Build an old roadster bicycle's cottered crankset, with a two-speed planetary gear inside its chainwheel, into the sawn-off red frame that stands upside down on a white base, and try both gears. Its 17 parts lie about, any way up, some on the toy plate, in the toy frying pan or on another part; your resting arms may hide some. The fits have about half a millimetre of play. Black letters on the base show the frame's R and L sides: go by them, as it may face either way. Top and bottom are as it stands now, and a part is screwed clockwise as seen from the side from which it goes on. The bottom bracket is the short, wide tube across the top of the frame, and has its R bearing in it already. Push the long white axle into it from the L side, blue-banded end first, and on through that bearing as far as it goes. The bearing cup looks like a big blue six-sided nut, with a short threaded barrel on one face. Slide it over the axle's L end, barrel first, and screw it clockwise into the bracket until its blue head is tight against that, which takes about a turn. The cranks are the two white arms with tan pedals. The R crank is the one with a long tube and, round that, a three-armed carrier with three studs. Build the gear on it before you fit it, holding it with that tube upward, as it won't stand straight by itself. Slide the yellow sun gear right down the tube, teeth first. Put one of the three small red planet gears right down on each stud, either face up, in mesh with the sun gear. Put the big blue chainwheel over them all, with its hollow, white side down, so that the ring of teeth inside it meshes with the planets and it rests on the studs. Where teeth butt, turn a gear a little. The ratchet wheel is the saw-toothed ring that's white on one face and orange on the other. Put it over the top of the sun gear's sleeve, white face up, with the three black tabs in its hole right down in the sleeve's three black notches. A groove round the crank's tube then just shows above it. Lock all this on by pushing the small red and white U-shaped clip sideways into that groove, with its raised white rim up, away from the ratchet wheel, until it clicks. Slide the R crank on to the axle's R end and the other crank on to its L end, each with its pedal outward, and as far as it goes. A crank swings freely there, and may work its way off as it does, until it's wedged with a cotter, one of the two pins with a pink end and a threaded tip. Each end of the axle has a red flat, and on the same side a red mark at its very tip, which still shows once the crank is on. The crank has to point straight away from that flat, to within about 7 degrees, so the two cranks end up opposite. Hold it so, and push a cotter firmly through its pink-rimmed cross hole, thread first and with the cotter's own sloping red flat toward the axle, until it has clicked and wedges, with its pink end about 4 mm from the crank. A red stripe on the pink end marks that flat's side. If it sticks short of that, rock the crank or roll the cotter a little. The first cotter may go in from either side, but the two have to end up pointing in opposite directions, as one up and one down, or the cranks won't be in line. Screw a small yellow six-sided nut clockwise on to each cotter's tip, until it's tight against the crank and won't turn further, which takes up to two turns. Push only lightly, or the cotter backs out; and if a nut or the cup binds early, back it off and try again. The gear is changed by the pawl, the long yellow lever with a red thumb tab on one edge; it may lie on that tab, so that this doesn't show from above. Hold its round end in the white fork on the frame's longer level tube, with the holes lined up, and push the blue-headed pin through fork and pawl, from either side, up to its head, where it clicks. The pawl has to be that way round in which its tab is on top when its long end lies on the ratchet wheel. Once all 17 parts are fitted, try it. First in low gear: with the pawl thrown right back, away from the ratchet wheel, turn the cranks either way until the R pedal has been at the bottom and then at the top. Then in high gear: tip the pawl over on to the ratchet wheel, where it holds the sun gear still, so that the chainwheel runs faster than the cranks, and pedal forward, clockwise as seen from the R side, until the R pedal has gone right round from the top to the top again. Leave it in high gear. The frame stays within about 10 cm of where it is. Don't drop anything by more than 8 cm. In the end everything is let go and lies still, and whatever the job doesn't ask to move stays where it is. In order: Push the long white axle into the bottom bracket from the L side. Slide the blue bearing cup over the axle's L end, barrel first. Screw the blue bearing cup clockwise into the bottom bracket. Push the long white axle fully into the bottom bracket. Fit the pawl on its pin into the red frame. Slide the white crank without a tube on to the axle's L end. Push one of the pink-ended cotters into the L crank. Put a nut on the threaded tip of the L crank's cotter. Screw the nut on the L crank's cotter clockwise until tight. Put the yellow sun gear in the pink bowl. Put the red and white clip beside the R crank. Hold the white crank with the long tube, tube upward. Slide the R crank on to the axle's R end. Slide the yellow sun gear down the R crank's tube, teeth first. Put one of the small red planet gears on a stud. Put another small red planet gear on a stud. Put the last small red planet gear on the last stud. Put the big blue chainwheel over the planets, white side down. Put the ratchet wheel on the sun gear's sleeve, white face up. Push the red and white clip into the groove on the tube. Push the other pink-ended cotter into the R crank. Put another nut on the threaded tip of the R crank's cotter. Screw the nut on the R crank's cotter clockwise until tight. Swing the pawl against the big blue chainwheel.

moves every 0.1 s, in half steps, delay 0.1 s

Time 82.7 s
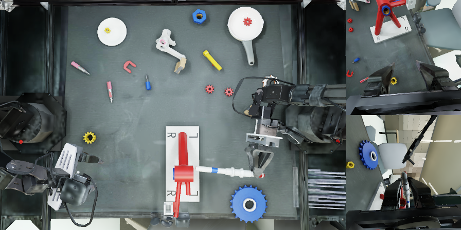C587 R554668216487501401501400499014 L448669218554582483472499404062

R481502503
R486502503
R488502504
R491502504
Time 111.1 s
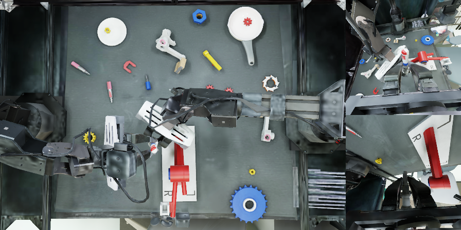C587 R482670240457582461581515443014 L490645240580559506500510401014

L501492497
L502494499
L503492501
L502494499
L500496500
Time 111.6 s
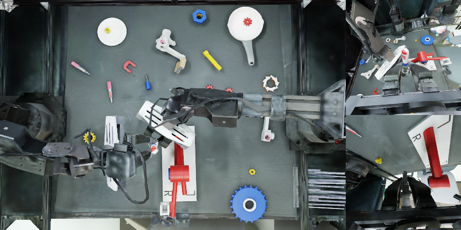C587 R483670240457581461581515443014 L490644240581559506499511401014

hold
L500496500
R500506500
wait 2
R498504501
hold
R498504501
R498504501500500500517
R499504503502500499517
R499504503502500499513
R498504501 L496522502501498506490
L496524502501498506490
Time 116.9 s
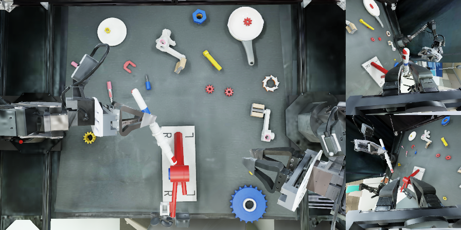C587 R534624235424552539564568536029 L490625255590543507543413478014

R379534451570508514500 L503488505
R377530456556508514500 L502492504
R398528484538506510500 L501496502
R417528508524502504500
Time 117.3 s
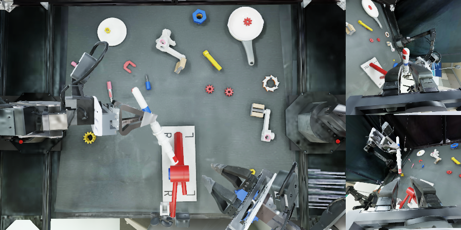C587 R515628228423528557561556556029 L490623256591542508542412477014

R450520512513500500500
R474516502508500498500
R490510494506498499500
R493510490506498499500
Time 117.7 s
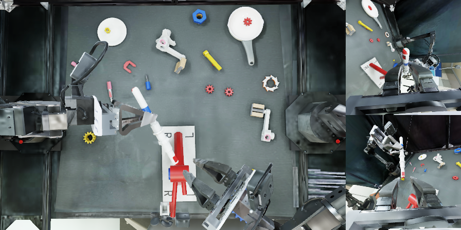C587 R507630230423523560561554558029 L490623256591541508542412477014

R496512491506498499500
R496512491505498497500
R496510493
R498508496
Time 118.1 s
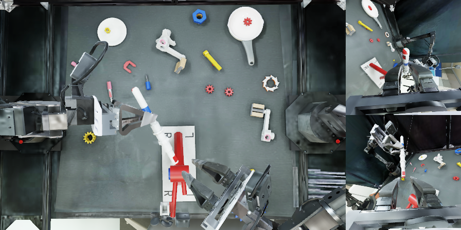C587 R506631230423523560561553558029 L490623256591542508542412477014

R500502496
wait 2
R487504502506502495500
R474506506511506490500
R469506513508508494500
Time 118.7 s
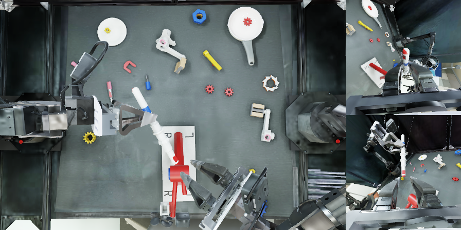C587 R505632229423522560562550561029 L490623256591542508542412477014

R471506526503508496500
R480502523
R484500521
R485500519
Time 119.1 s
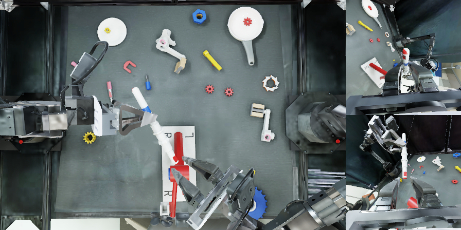C587 R501633231426523563565546560029 L490623256591542508542412477014

R483500520
R488500517
R489498514
R487500513
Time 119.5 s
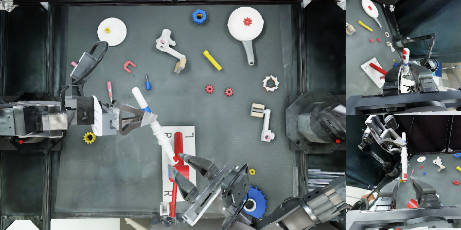C587 R499634233426523563565546560029 L490623256591542508542412477014

R486498516
R487498518
R490496516
R495498512
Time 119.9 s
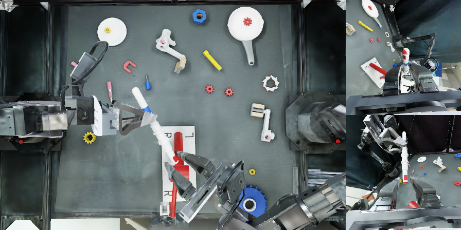C587 R497635234426523563565546560029 L490623256591542508542412477014

R496496509
R496496506
R497496508499502503471
R498496510499502503471
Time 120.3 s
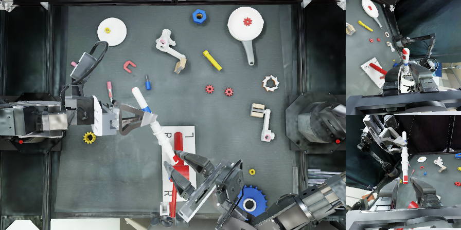C587 R497635234426523563565546560022 L490623256591542508542412477014

R499496507498502501484
R500498504498502501487
R500496504498502501487
R498496505498502501487
R500498504
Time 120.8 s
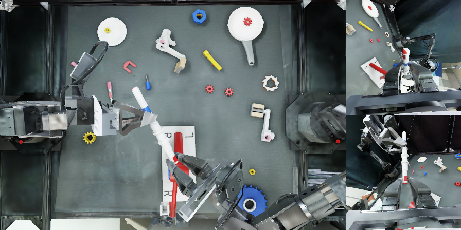C587 R497635234426523563566546560014 L490623256591542508542412477014

R498498505
R498498505
R500498504
R500496504
hold
R499498503
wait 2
L502500499500500500517
L500500500500500500517
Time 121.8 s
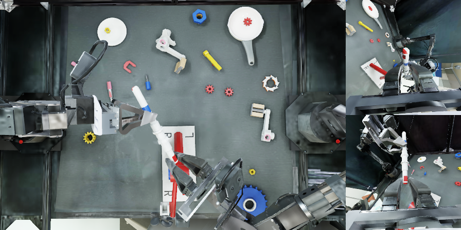C587 R497634235426523563566546559014 L490623256591542508542412477015

L500500500500500500514
R503500487
R504500482
R504500485
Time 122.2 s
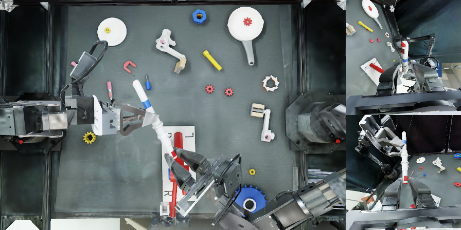C587 R496634237428523565567547558014 L490623256591541508542412477030

R503500487
R501500493 L484494499
L471486496
L465486497
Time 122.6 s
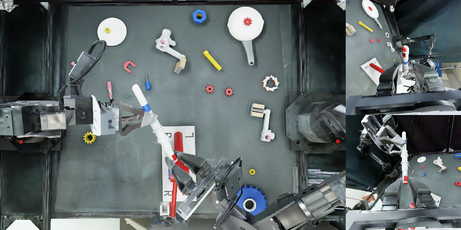C587 R496634235427523564566547559014 L489622256591541508542412477030

L470492499
L474502497
L477506498
L479510499
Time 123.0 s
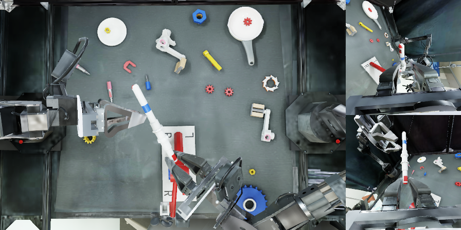C587 R496634235427523564566547559014 L485618256591540508541411477030

L482508500
L482510500
L480512501
L485514501
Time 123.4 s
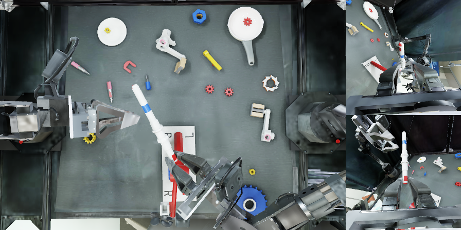C587 R496634235427523564566547559014 L482616255591540508540411477030

L491514500
L496516500
L496518502
L496516502
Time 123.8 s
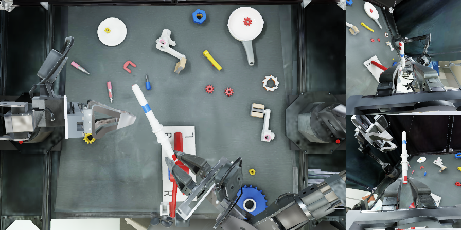C587 R496634235427523564566547559014 L480616255591540508540411477030

L498516501
L499516503
L499510503
L501504502
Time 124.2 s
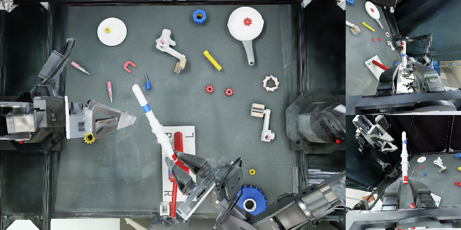C587 R496634235427523564566547559014 L480618255591541508542412477030

L500504500
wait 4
R526516494505490493490
R552530487508480485490
R582546477512466476490
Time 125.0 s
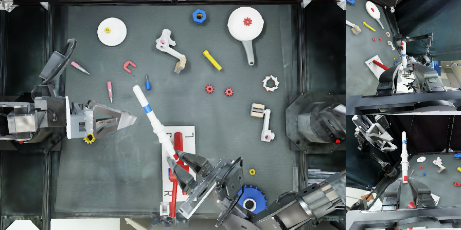C587 R499636235425524562565544562014 L480618255591541508542412477030

R600556472514460470490
R608564470514456466490 L508524494515508495532
R611568471514456466490 L513548487531516491532
R612572473514458466490 L519576475550530488519
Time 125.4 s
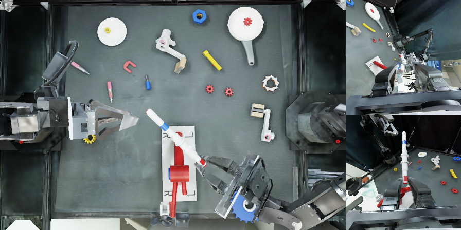C587 R515645231417533545554527579014 L481621255591540508540413472050

R612574473516458465490 L523592466558540486500
R612576473515456463490 L526604462559546488500
R613578475515458463490 L524608459558552491500
R613578475515458463490 L525600465548552494500
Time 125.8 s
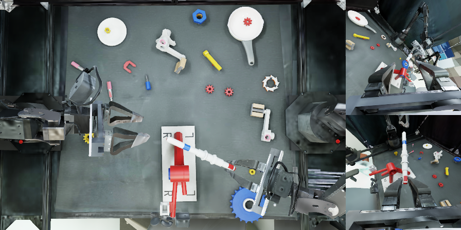C587 R534656226416547527535509593014 L485637249595532498523427436061

R574554483512474476490 L515574477530540498500
R574554483511474477490 L514584475530546503500
R585564482514468470490 L517600467530558505500
R605576474516458465490 L520612461524570508500
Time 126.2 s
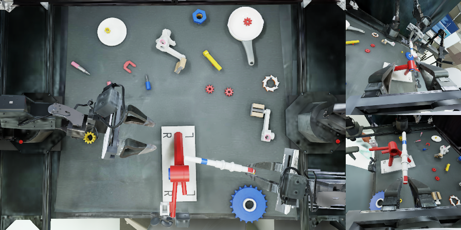C587 R549665222420558514516498599014 L489653244592534478501444417061

R553560480512470471490 L521610465514572511500
R497542490509482482490 L522596464510574511500
R476524501504496491490 L520568472504562507500
R485516505504502494490 L518550482500550504500
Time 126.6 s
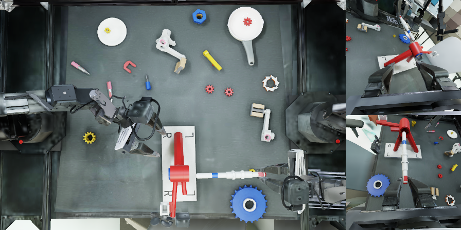C587 R557673219427568504497491600014 L492674237571544445468450419061

R497510499 L513520494500528500500
R499508498 L513498503499512498500
R498506496 L512484505
R499506498 L512482505
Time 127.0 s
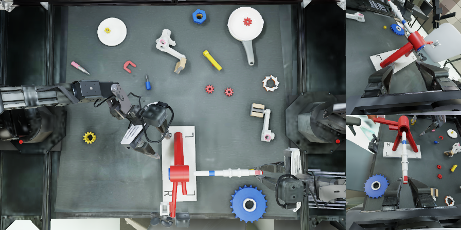C587 R556674219428569505497490599014 L492680234558546433456449426061

R499504498 L513482507500496496500
L512482505500496496500
L509484504
L506486504
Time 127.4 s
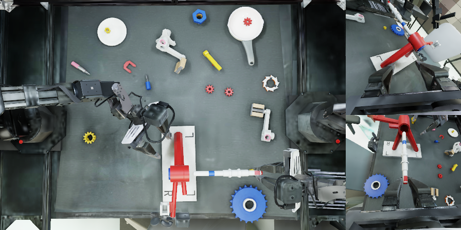C587 R556674219428569505497489599014 L493680235558546433455449426061

L504488503
L504492503
L504496503
hold
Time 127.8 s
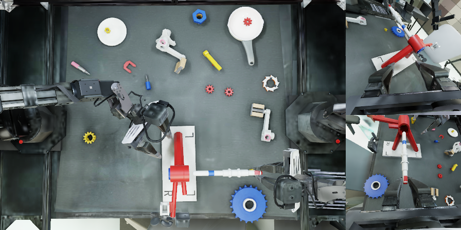C587 R556674219428570505497489599014 L493678235560545434456450426061

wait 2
R489498501
R479494502
R468496503
R467496501
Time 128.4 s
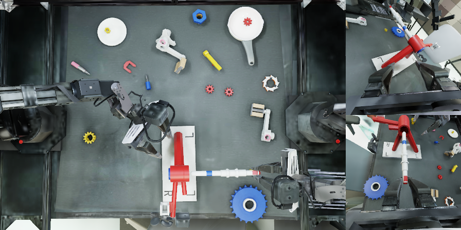C587 R553674219428570505497489599014 L494678235560545434456450426061

R470498499
R481496498
R484498499
R486498498
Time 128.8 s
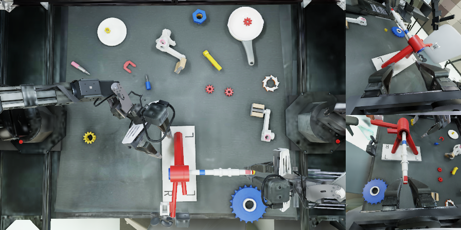C587 R549674219429570506497489599014 L494678235560545434456450426061

R483498497
R481498498
R482498500
R487496500
